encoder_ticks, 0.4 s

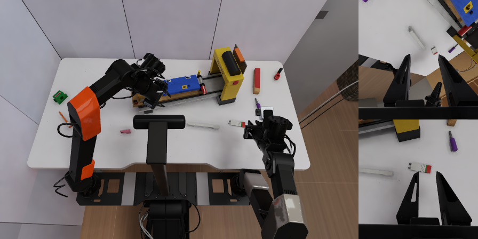R joints -7 46 -38 26 5 -3, 187 -337 165, 80 -1 -60, -1 -100 0, 24. L joints -48 117 -126 68 -9 -103, 270 -2 187, 16 -47 -87, 77 -49 41, 39. Camera -178 -37 896, 46 -2 -89, -1 -100 2
1974,2570,1621,2345,2107,2013,24,1497,3375,619,2827,1949,873,39

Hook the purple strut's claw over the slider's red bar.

1974,2570,1621,2345,2107,2013,24,1509,3352,771,2809,1964,736,38
